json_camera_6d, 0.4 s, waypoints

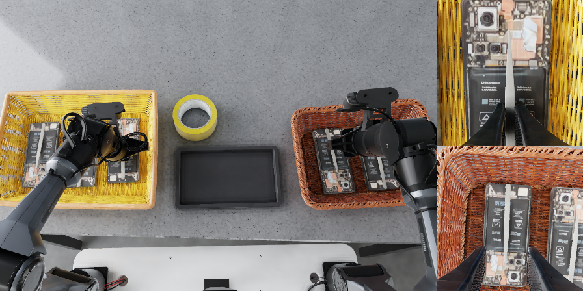R 279 -9 768, -3 1 100, 99 -10 3, 34. L -226 15 868, -3 14 99, 100 -7 4, 8. Camera 861, 1 -35 -94
{"right": {"position": [0.279, -0.009, 0.768], "rotation": [-0.095, -0.995, 0.006, 0.995, -0.095, 0.033], "gripper": 0.034}, "left": {"position": [-0.226, 0.015, 0.868], "rotation": [-0.070, -0.988, 0.139, 0.997, -0.065, 0.040], "gripper": 0.008}}

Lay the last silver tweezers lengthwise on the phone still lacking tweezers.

{"right": {"position": [0.279, -0.009, 0.768], "rotation": [-0.095, -0.995, 0.006, 0.995, -0.095, 0.033], "gripper": 0.035}, "left": {"position": [-0.227, 0.020, 0.869], "rotation": [-0.065, -0.987, 0.149, 0.997, -0.059, 0.042], "gripper": 0.003}}
